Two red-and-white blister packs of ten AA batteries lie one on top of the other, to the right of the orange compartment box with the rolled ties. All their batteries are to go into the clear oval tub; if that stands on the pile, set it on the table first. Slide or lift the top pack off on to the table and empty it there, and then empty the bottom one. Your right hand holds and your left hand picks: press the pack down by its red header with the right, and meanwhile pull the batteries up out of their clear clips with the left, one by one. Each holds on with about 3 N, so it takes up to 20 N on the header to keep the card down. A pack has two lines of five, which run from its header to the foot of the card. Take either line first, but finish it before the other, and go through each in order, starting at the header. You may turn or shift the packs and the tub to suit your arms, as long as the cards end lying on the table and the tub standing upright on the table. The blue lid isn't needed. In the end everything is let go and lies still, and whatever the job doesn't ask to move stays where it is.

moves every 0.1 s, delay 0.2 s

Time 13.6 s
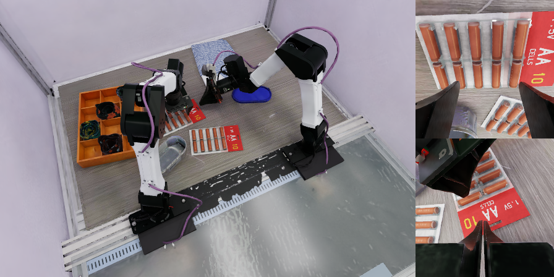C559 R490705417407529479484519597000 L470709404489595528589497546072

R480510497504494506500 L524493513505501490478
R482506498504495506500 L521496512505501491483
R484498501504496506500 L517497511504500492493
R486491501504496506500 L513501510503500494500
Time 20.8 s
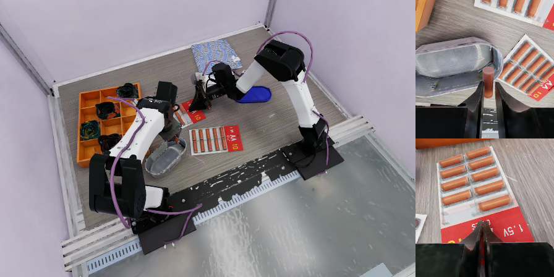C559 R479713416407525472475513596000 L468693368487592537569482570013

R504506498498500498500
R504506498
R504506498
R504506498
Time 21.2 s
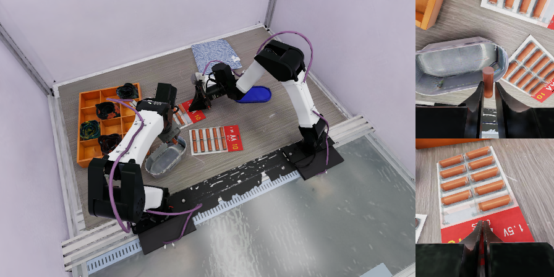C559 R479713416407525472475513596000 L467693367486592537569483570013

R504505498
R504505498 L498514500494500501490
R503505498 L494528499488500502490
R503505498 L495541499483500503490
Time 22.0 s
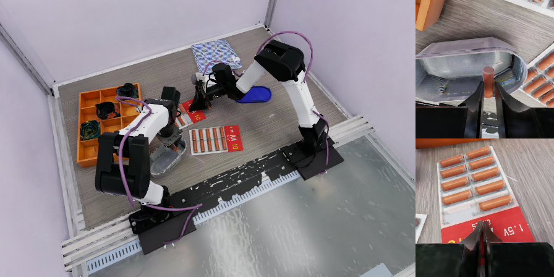C559 R479713416407524472475513596000 L467707365482597516569501572013

R503505498 L500501507501501499510
R503505498 L500499507502501499509
R503505498 L500499506
R503505498 L500499506
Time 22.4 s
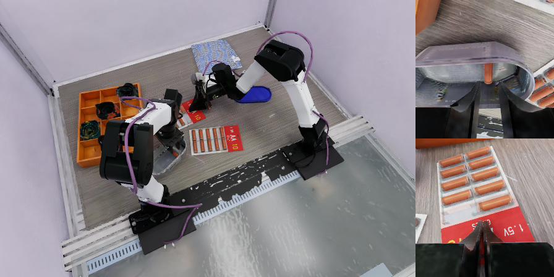C559 R479713416407524472475513596000 L467709365482597514569503572023

R503505498498500498500 L499499505
R503505498498500498500 L500479506509501498500
R503505498 L500459506516501497500
R503505498 L503447522520504497500
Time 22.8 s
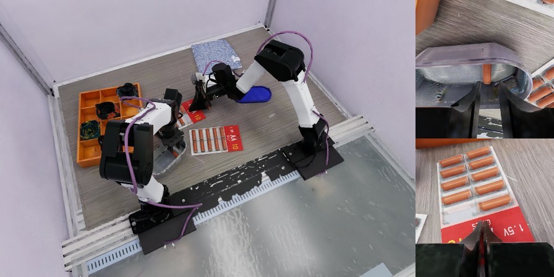C559 R479713416407524472475513596000 L466709365482597515570502572023

R503505498 L505443534520507497500
R503505498 L507459543513510499500
R503505498498500498500 L507475545509511500500
R503505498 L508496543502511501500
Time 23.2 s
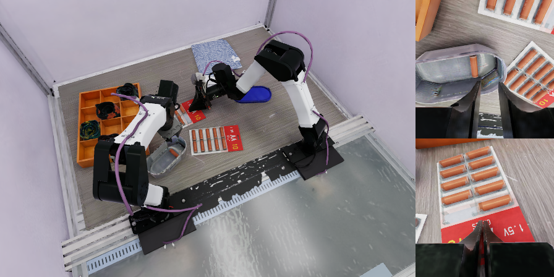C559 R479713416407524472475513596000 L467693374485592536572485567023

R503505497 L508507544499511501500
R503505498 L509513547498511501500
R503505498498500498500 L509516548498511500500
R503505498498500497500 L509517547498511500500
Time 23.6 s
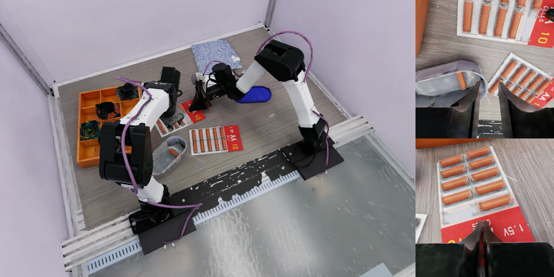C559 R479713416407524472475513596000 L469696386486593534579490561023

R503505498498500498500 L509515546499510500500
R503505498498500498500 L507509534500508499500
R503505499 L507507529500507499500
R503505498498500497500 L506504525501506499500
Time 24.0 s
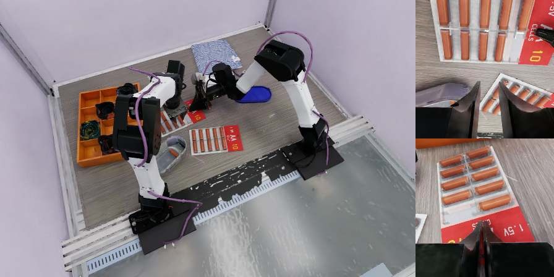C559 R479713416407524472475513596000 L471703397487595530584495554023

R503506497498500497500 L506504527500506499500
R503505497498500498500 L505506522500505499500
R503504498 L505503516500504498500
R503505499 L504503509499503498500
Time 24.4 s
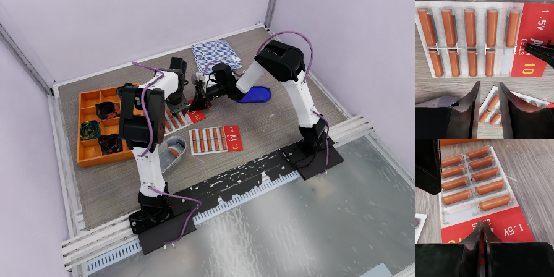C559 R479713416407524472475513596000 L471706404487595529586496550023

R503505499498500497500 L503502506
R503505498498500497500 L503504505499501498500
R503505498498500497500 L502506503
R502504499 L502507502498501498500
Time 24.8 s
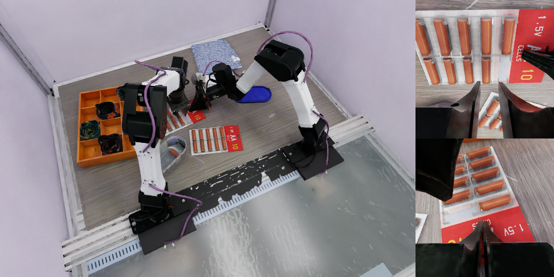C559 R479713416407524472475513596000 L472708405487595528587498549023

R502504499 L502507502498501498500
R502504499 L503504503
R502504499 L503501504
R503504499 L503498505
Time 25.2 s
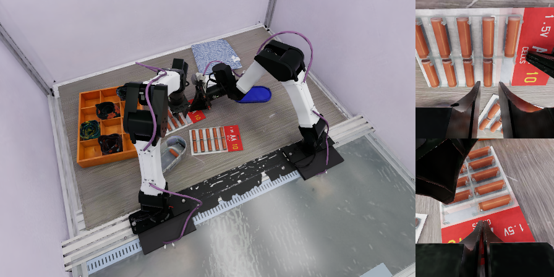C559 R479713416407524472475513596000 L471711404487596525587499549023

R503504499 L503497505
R503504499 L503497505
R502504499 L503497505
R502504499 L502497505
R502504499 L502498503
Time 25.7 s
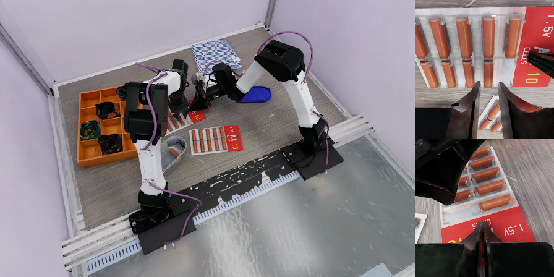C559 R479713416407524472475513596000 L472711404488596525588499548023

R502504499 L501499501
R502504499
R502504499
R503504499
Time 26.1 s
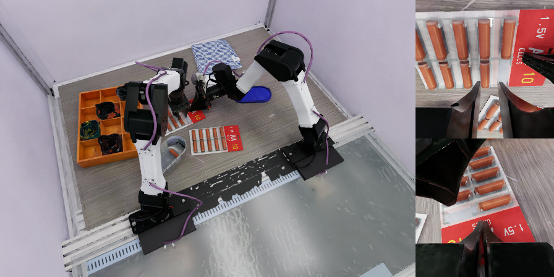C559 R479713416407524472475513596000 L472711405489596525588497548023

R509517496496501493500 L498507498498499501500
R515529493493502489500 L497515496496499501500
R520541490490503484500 L497520495494499501500
R526553487488504480500 L497521494494499501500
R526552486488503480500 L498516496496499501500
R526551486488503480500 L499510499
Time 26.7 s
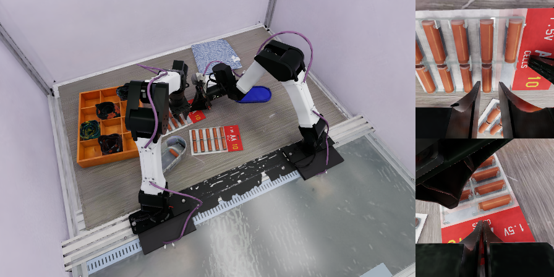C559 R479713416407524472475513596000 L472716404489597520588500548023

R525551486488503480500 L499508499499500501483
R525551486488503480500 L499508499499500501483
R525551486488503480500 L498508498498499501489
R526551487488503480500 L499507498498499501494
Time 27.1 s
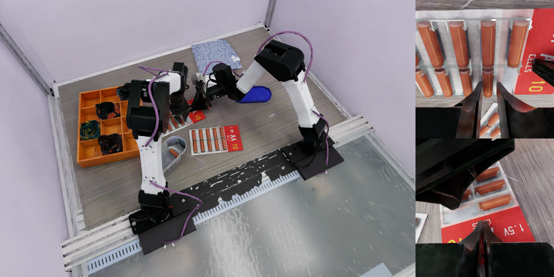C559 R479713416407524472475512596000 L472716404489597520588500548013

R526551487488503480500 L499507498498499501494
R526551487488503480500 L499507498499499501494
R525551486488503480500 L499498502501499501490
R525551486488503480500 L499489506503499501490
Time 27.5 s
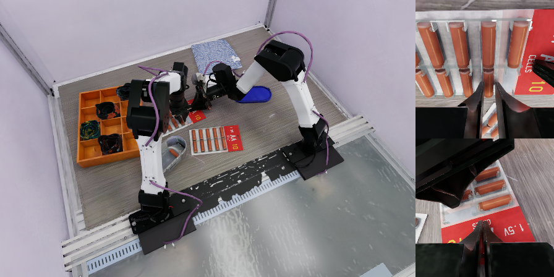C559 R479713416407524472475512596000 L472716404489597519588500548013

R525551486488503480500 L499477507506499500490
R526551487488503480500 L500465508508499500490
R526551487488503480500 L498456498511497499490
R525551486488503480500 L497446487514495498490
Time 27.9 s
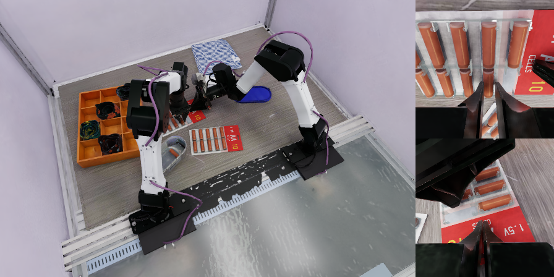C559 R479713416407524472475512596000 L472716404489597519588501548013

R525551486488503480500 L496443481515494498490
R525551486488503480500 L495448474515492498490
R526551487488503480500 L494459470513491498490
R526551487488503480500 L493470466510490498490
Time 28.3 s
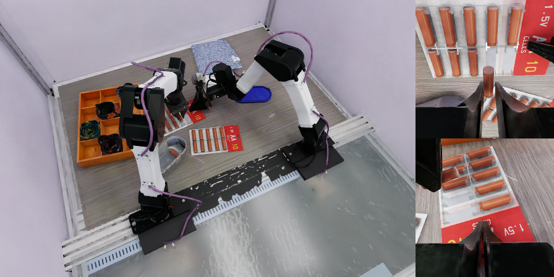C559 R479713416407524472475512596000 L471702400490594531586493550013

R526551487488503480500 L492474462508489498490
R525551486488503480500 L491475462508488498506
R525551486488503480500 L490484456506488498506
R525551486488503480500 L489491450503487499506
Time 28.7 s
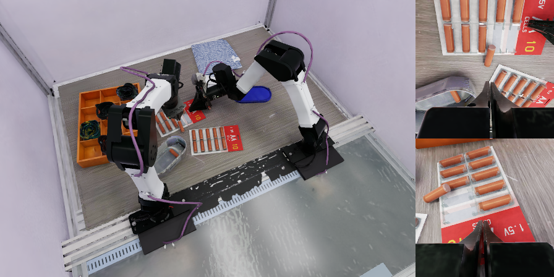C559 R479713416407524472475512596000 L470694390491592539583485554000

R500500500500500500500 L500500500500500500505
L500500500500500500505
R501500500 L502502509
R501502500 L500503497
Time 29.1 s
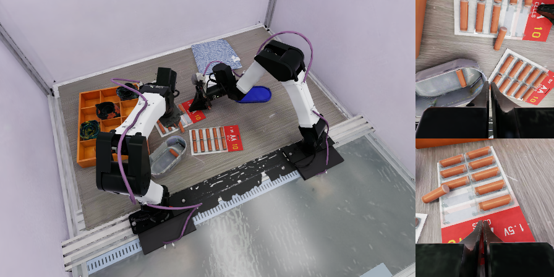C559 R479713416407524472475512596000 L469691385490591541580483557003

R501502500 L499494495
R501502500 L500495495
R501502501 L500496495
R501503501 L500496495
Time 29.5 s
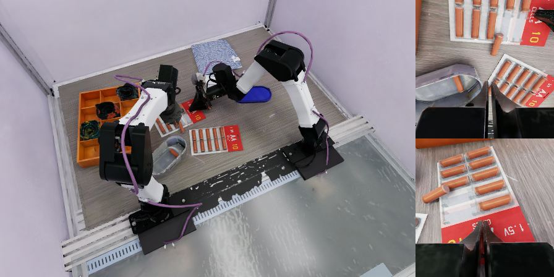C559 R479713416407524472475512596000 L469692385490591540580483558003

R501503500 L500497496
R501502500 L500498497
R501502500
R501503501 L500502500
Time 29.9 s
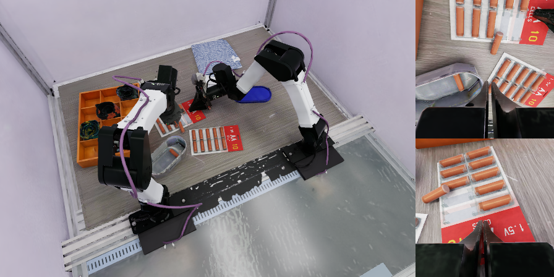C559 R479713416407524472475512596000 L469691384491590542580482557003

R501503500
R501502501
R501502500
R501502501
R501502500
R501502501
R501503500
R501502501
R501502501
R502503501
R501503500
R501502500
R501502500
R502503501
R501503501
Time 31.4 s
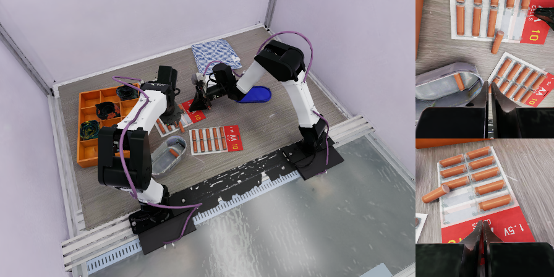C559 R479713416407524472475512596000 L469691384491591541580482557003

R501503500 L506507512500506503516
R501502500 L511514524500512506516
R501502500 L513516528500514507511
R501503500 L513515530500512507500
R501503500 L510509528501509505500
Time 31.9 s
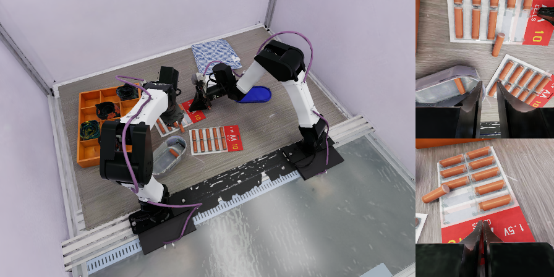C559 R479713416407524472475512596000 L470698386491593537584488552018

R501503500 L507507527501506505500
R501503501 L505508522500504505500
R501503501 L504506517500503504500
R501502501 L503503512500502504500
